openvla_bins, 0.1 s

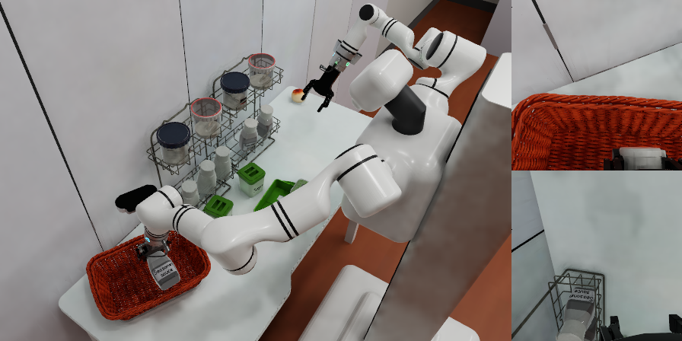R 192 -230 1482, -49 76 43, 78 61 -18, 61. L -275 219 1167, -26 46 85, 82 -35 45, 42. Camera 1102, 1 -68 -73

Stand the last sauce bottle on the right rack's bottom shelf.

128 128 128 128 128 128 254 128 128 128 128 128 128 165
